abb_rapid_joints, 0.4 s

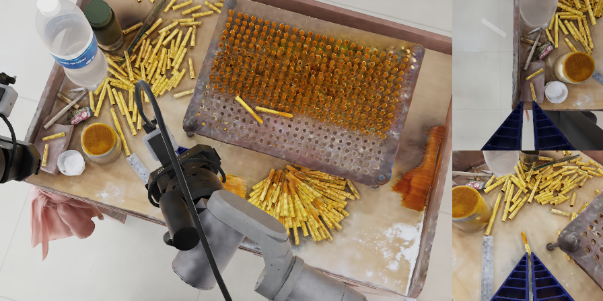R joints -46 -14 68 -96 -13 60 -58, 342 152 35, 45 53 -72, 81 -58 8, 6. L joints 31 74 8 -142 44 65 39, 239 367 97, 37 5 -93, 14 -99 0, 15. Camera 186 -11 996, 19 8 -98, 39 -92 0
T_ROB_R: MoveAbsJ [-46.4,-14.3,67.9,-96.3,-12.5,59.7,-57.9], vmax, fine, tool0;
T_ROB_R: g_MoveTo 6.3;
T_ROB_L: MoveAbsJ [30.8,74.2,7.7,-141.6,44.1,65.1,38.7], vmax, fine, tool0;
T_ROB_L: g_MoveTo 15.4;

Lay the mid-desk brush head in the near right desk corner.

T_ROB_R: MoveAbsJ [-46.4,-14.8,67.8,-98.5,-12.2,60.9,-57.5], vmax, fine, tool0;
T_ROB_R: g_MoveTo 0.0;
T_ROB_L: g_MoveTo 14.3;
